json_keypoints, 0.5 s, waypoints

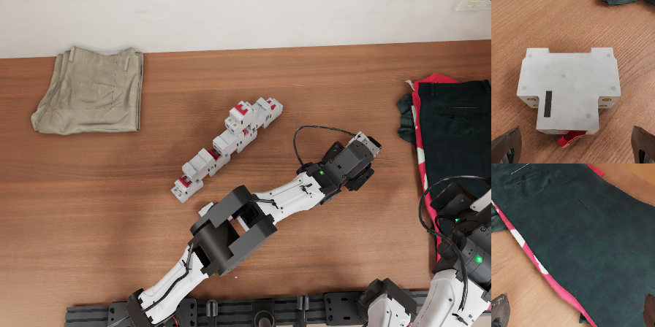R 191 -435 199, 54 -54 -65, -70 -72 1, 89. L 358 -262 44, 51 -55 -66, -73 -68 0, 71. Camera 28 24 904, 36 0 -93, -4 -100 -1
{"right": {"points": [126.0, -370.8, 277.2, 228.8, -396.3, 198.9, 152.8, -474.1, 199.9]}, "left": {"points": [296.6, -195.9, 123.1, 324.6, -292.6, 43.5, 391.4, -230.8, 43.8]}}

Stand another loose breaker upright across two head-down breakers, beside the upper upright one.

{"right": {"points": [126.1, -370.9, 278.2, 228.8, -396.7, 200.1, 153.3, -474.0, 201.1]}, "left": {"points": [310.5, -202.7, 99.4, 337.6, -299.7, 20.1, 404.1, -239.2, 19.9]}}
